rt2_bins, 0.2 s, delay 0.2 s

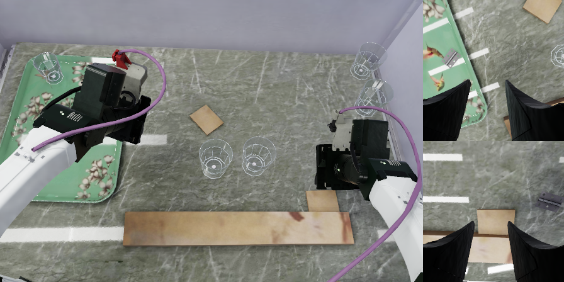R 288 -323 80, 46 3 -89, 4 -100 -1, 49. L 381 146 160, 61 -23 -76, -35 -94 0, 50. Camera -5 3 856, 45 -5 -89, -1 -100 6

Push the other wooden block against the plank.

0 128 128 129 128 128 128 111 128 128 128 128 128 128 106
